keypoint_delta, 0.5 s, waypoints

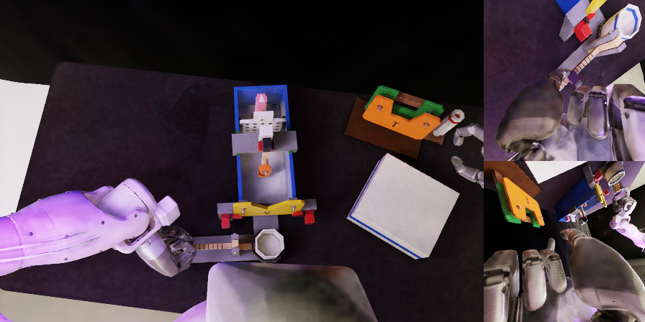R 401 766 250, -52 79 32, -20 25 -95, 21, tips -55 -80 195, -48 -105 194, -28 -77 100, -9 -79 93, 10 -87 83. L -116 960 92, 63 74 26, 20 17 -97, 24, tips -48 80 196, -48 112 196, -23 75 103, -3 77 97, 16 85 87. Camera 1045, 0 96 29, 100 0 0

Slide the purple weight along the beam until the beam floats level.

R500500500501499504499501496i500500500l500500500 L500499500503503485497498516t496494502i498505502r500500500
